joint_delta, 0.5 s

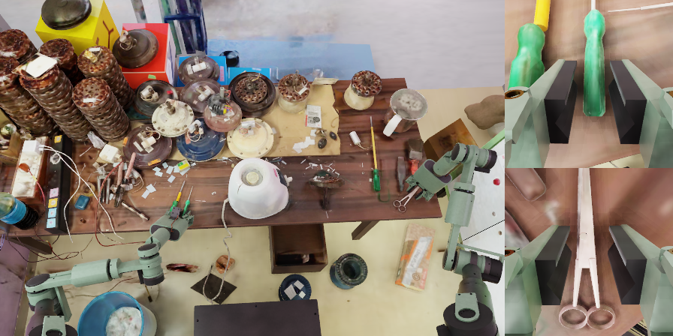R joints 127 -62 -65 -62 15 110 33, 519 -604 20, 0 0 -100, -78 -63 0, 26. L joints 59 66 -26 -110 -7 77 -71, 483 248 19, 56 -15 -81, -26 -96 -1, 21. Camera 63 15 1348, 40 -2 -91, -5 -100 0

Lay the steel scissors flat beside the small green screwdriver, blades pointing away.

R498498504506497491498477 L500500500500500500500502
